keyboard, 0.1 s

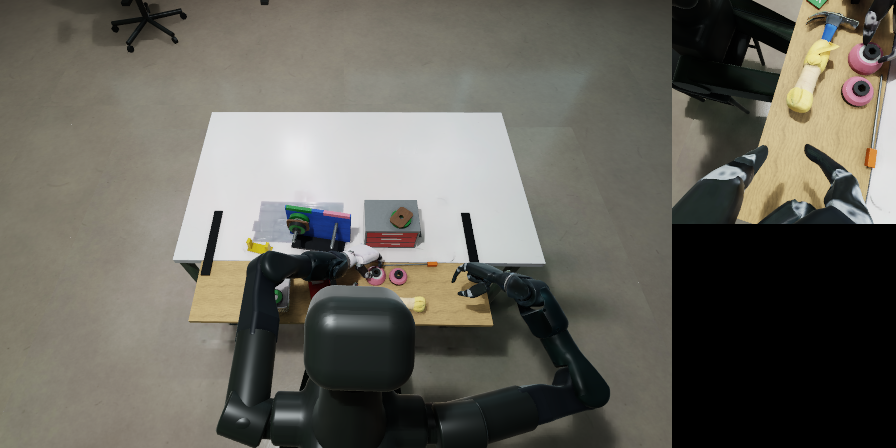R 339 1082 461, -48 86 -15, -25 3 97, 32, tips 8 91 174, 9 142 189, -5 90 119, -23 94 124, -42 95 121. L 115 1221 579, 26 94 -21, 66 -1 75, 38, tips -14 107 165, -14 169 173, 1 110 113, 22 112 112, 38 116 113. Camera 1257, -1 85 53, 100 1 0

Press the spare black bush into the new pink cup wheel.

R> z5 L> d1 f1 s1 z6
